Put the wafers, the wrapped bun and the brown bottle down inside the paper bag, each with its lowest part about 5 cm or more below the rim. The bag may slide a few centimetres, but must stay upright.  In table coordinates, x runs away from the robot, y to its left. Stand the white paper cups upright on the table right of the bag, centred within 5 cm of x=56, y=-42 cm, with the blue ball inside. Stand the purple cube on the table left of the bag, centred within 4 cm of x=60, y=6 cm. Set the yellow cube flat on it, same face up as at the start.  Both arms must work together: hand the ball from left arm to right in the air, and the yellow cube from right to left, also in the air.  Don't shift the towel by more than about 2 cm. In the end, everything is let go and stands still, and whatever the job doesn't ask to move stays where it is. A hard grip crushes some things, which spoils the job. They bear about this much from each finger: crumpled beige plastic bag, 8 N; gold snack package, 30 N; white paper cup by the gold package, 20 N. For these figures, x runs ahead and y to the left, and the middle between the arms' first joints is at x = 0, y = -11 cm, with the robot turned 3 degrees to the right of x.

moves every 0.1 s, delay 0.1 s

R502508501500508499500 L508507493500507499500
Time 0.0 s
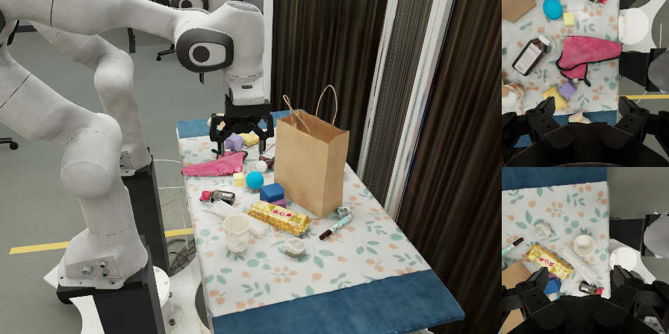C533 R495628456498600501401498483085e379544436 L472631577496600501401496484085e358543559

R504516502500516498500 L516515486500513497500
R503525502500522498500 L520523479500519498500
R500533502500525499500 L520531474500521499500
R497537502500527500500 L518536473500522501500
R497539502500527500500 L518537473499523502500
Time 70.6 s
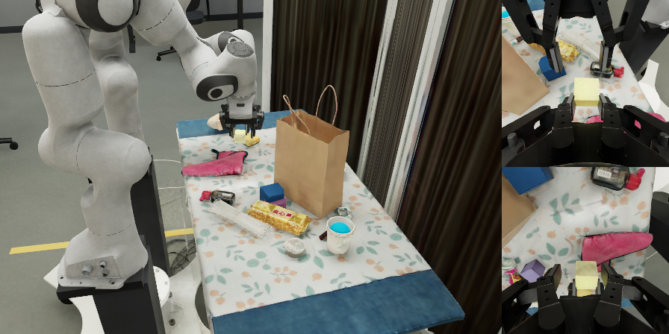C533 R494658536500593536400500500060e425536447 L492662549498576435400499502029e405537565

R496511457495483498505 L508489528501480499490
R497518458495482498500 L510497525502475498490
R497521459495481498500 L513503522503471497490
R498521460495480498500 L512508519503470497490
R500521460494479497500 L509510520503469497490
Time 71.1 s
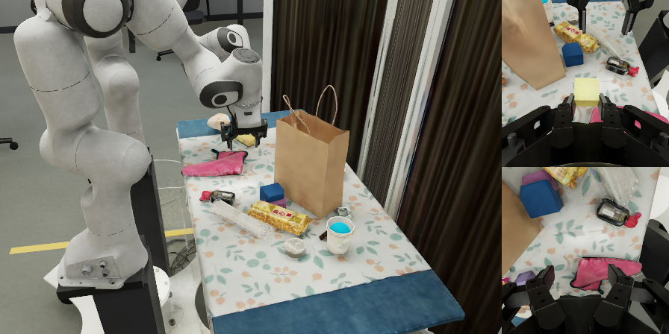C533 R495662522496595530402502482070e424536441 L497661560513576437403498478029e404536566

R503521462494479497500 L507510519503469497490
R505522463494479497500 L506509518503470498490
R509524464494479497500 L505509515502470498490
R513525464493479497500 L505509514502471499490
R517526465492480497500 L505511513502471499490
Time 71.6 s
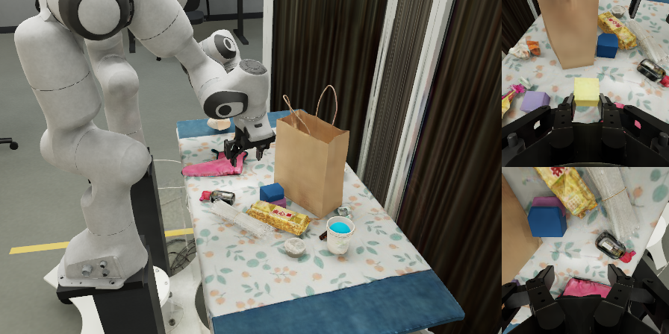C533 R497668509494597524409505459070e426536441 L503666568535577447417500445029e404536566

R520526466492480497500 L505512513502471500490
R526525469492480497500 L504514514502471500490
R531523472492479496500 L504516514502472501490
R535522474491480495500 L504519515502472501490
R537522475491480495500 L504521516502473502490
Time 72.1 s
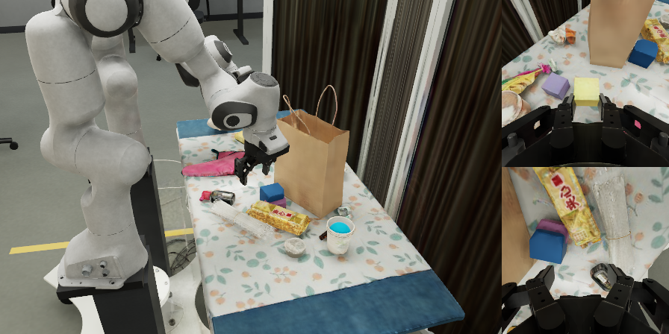C533 R504675498494598517421505439070e430537446 L507669574553576463442500418029e406537565

R539522476491480495500 L505521516502474502490
R540522476492481495500 L507521516502474502490
R531518483494486496500 L505517511503482502490
R528517485495488496500 L502514505502490503490
R525515488496488496500 L499509501502495502490
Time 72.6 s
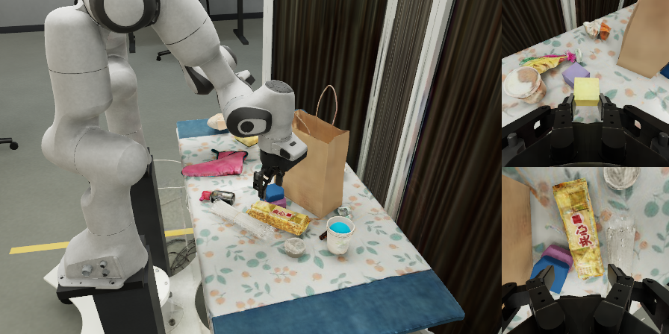C533 R515680490497600507435504424070e436540456 L510673579562576479469500405029e412538567

R524514489496489496500 L497506499502497502490
R520512491497491497500 L496504499502497501490
R516512492497492499500e514508513 L495504499502498501490
R513512493498492499500 L495504498502498501490
R512512493498492500500 L495504498
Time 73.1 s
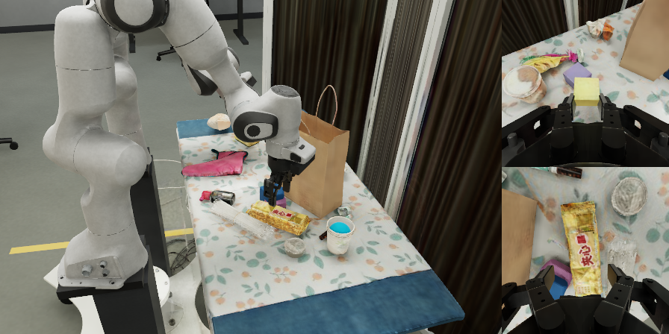C533 R521683486500600504444503417070e439542461 L511674579562576480470499405029e414539568

R511512492497493500500 L495504498
R511511492497493500500 L495504497
R510511493497493500500 L496503497
R510511494497493500500 L497503498
R508510496498494500500 L498502499
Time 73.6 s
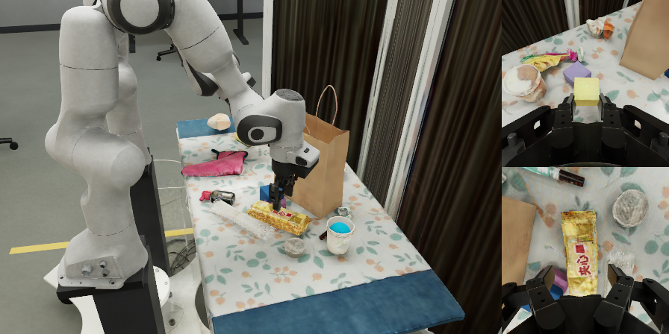C533 R524685483500600502449501414070e441543462 L510675579562576482471500404029e414539568

R507508497498495500500
R505507499498496500500
R505506499499497500500
R504506499
R504506499
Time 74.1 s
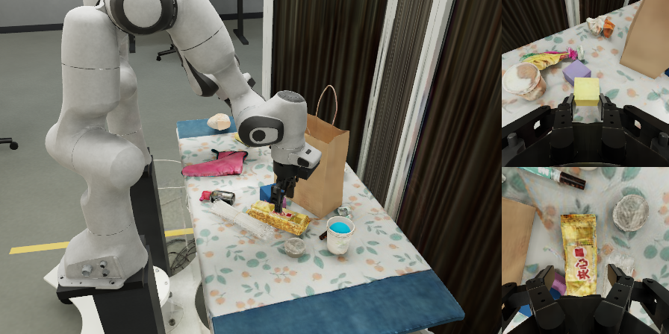C533 R524686483499600501451500413070e442544463 L510675579562577482472501404029e414539568

R504505499
R504504500
R503503501
R501501501
hold
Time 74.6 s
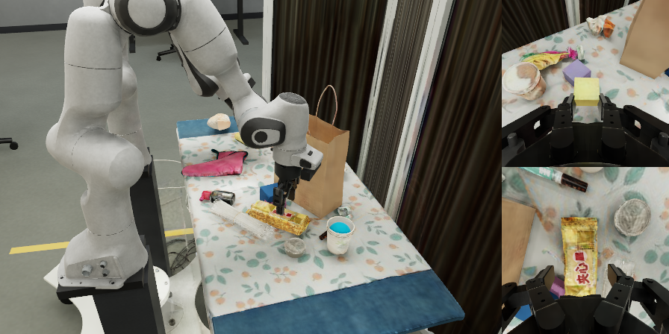C533 R526687482499600499453499412070e444545465 L510675579562577482472501404029e414539568

hold
hold
hold
hold
hold
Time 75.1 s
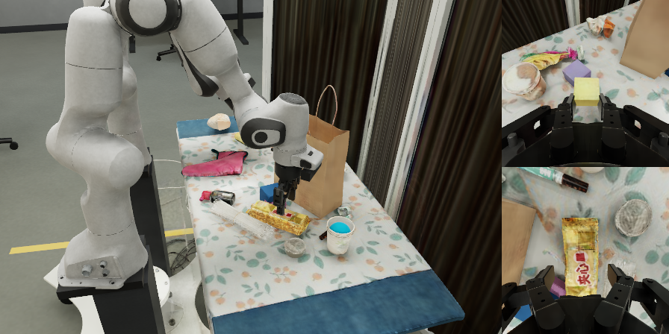C533 R526688482499600500453499412070e444545465 L510675578562577482472501404029e415539568

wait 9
R501508501500501498500 L509503501
R502517502 L518507502
R501522501 L526511504500500501490
R500526499 L530515505501499502490
R501526496 L533517504
R502526496 L534517503
